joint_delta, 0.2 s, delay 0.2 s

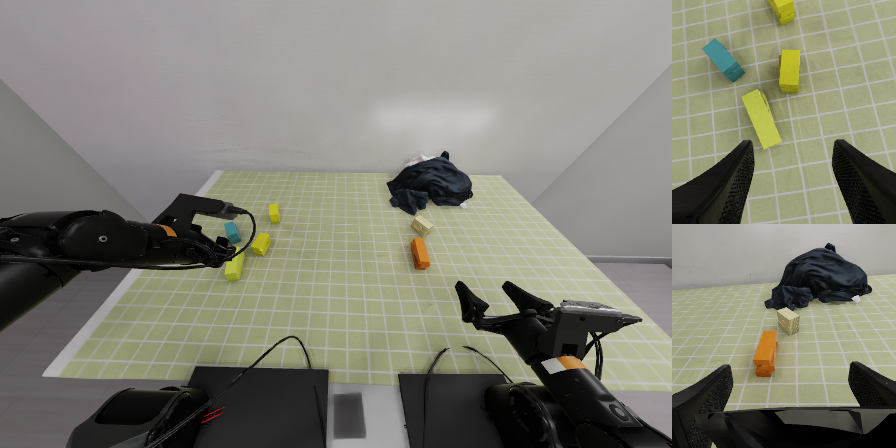R joints 1 -2 4 3 16 2, 183 -288 131, 97 4 -25, 2 -100 -7, 100. L joints -1 57 -42 -5 46 11, 253 273 177, 54 -4 -84, -19 -98 -8, 54. Camera 16 28 504, 68 -1 -73, -1 -100 1

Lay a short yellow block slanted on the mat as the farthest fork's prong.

L488696341507584497499
